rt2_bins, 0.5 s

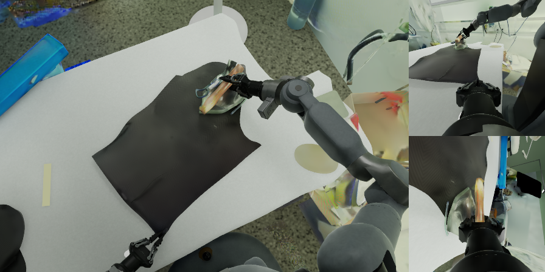R 619 -323 84, 72 42 -55, 49 26 83, 32. L 257 89 10, 30 -82 -49, -94 -35 0, 9. Camera 159 -12 1159, 28 -14 -95, -45 -89 0

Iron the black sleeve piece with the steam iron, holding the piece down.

0 84 145 127 129 128 131 207 128 128 128 128 128 128 255
